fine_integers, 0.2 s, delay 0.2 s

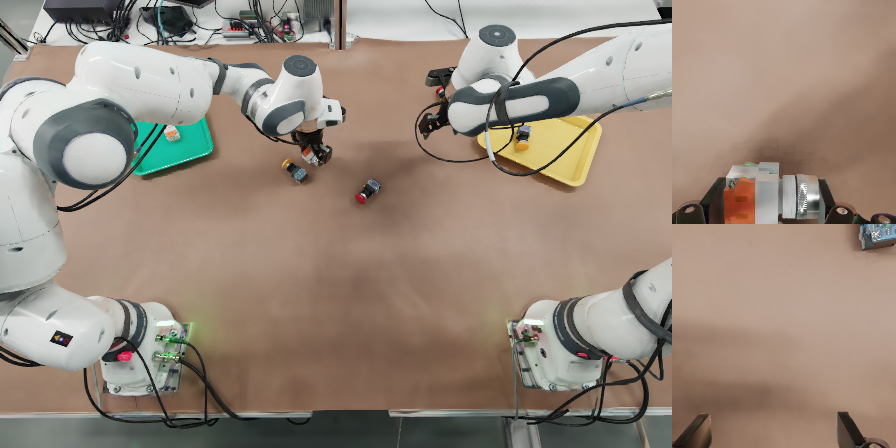R 530 -276 99, 4 4 -100, 21 -98 -3, 84. L 497 99 38, 0 1 -100, -63 -78 0, 61. Camera -50 21 934, 34 1 -94, 0 -100 -1
53016,-27638,9910,-30930,-3215,-623,8386,49699,9932,3794,-29571,10474,43,6095

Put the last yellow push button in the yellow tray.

51512,-20610,10059,-30874,-4898,-1097,8460,50543,13858,9800,-29783,9900,-3,2005
